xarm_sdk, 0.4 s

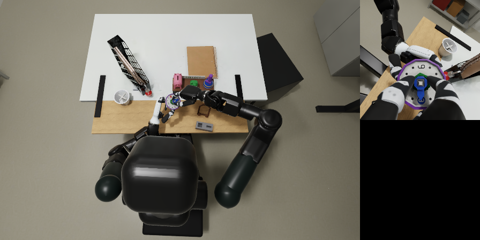R 417 3 273, -10 74 -67, 83 43 35, 15, tips 6 55 210, 13 87 202, -3 55 138, -25 64 135, -47 75 136. L 433 9 236, 15 -80 58, 80 44 41, 37, tips 7 47 189, 16 136 186, 25 88 133, 47 96 126, 69 107 120. Camera 31 -35 1120, 32 0 -95, 4 -100 1
right.set_servo_cartesian([417.2, 3.4, 272.7, 152.1, -41.0, 136.3])
right.set_gripper_position(135)
right.move_thumb(5.5, 55.5, 209.7)
right.move_index(13.0, 87.4, 201.9)
right.move_middle(-2.5, 54.6, 137.7)
right.move_ring(-25.3, 63.6, 135.3)
right.move_little(-47.3, 75.0, 135.5)
left.set_servo_cartesian([433.1, 9.0, 235.5, 34.8, 44.6, -34.9])
left.set_gripper_position(333)
left.move_thumb(7.1, 46.8, 188.7)
left.move_index(16.0, 136.2, 185.5)
left.move_middle(25.2, 88.3, 133.3)
left.move_ring(47.0, 95.6, 126.1)
left.move_little(68.8, 106.5, 120.3)

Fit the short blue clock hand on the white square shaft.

right.set_servo_cartesian([420.0, 8.3, 265.3, 151.8, -41.0, 136.3])
right.set_gripper_position(0)
right.move_index(13.0, 87.2, 201.9)
left.set_servo_cartesian([433.9, 10.3, 236.7, 34.8, 44.7, -34.8])
left.set_gripper_position(0)
left.move_thumb(6.9, 46.1, 188.4)
left.move_index(16.0, 135.9, 185.5)
